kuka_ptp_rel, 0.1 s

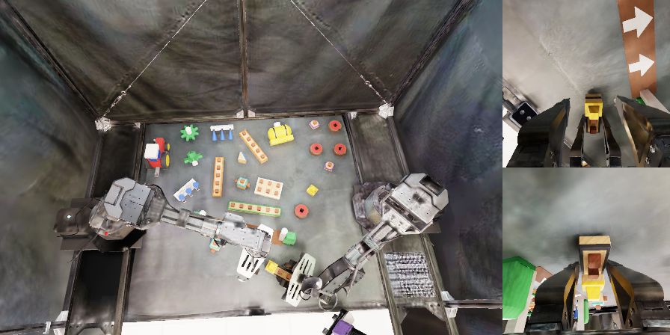R joints 42 20 22 -40 46 -78, -198 -89 24, 25 42 -87, -85 52 0, 31. L joints -17 32 -19 0 77 -168, -154 -9 90, 0 1 -100, 87 -50 -1, 57. Camera -276 10 1033, 42 -2 -91, -5 -100 0

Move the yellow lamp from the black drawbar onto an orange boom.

R: PTP_REL {A1 0.04, A2 0.23, A3 0.32, A4 -0.38, A5 -0.45, A6 0.61}
R: GRIP(0.0)
L: PTP_REL {A1 -0.12, A2 2.07, A3 -3.64, A4 -0.02, A5 1.57, A6 -0.12}
L: GRIP(57.5)
